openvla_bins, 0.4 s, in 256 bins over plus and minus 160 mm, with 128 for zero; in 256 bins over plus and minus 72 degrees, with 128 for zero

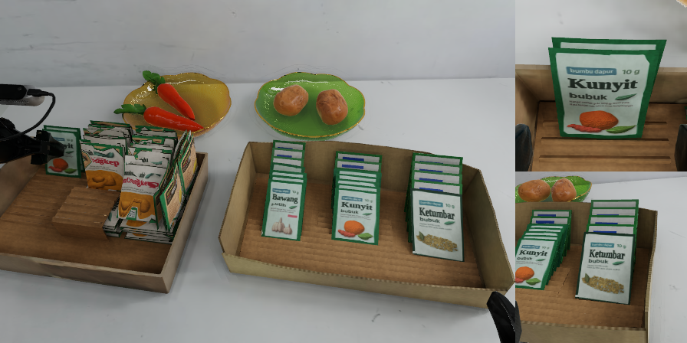R 310 142 396, -7 -50 86, 100 0 8, 100. L -390 -42 653, 14 3 99, 99 8 -14, 78. Camera 530, -2 -70 -72

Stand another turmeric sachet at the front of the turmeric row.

128 128 128 128 128 128 255 128 128 129 128 128 128 205
